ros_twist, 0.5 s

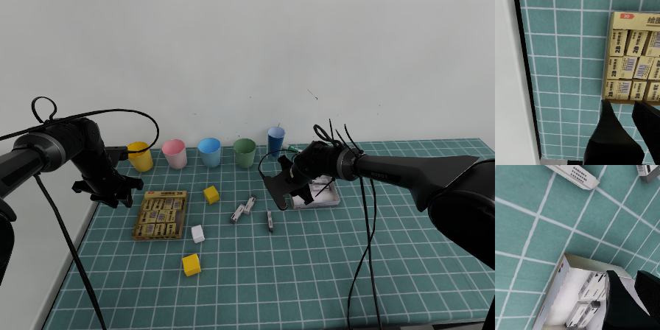R 414 -90 65, 36 4 -93, 82 46 34, 24. L 336 352 122, 0 1 -100, 4 -100 -1, 28. Camera 25 49 603, 66 -3 -75, -3 -100 1

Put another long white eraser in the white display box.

right_twist: {linear: {x: -0.017, y: 0.071, z: 0.001}, angular: {x: -0.25, y: 0.15, z: 0.58}}
right_gripper: {position: 0.023}
left_twist: {linear: {x: 0.000, y: 0.000, z: 0.000}, angular: {x: 0.00, y: 0.00, z: 0.00}}
left_gripper: {position: 0.027}
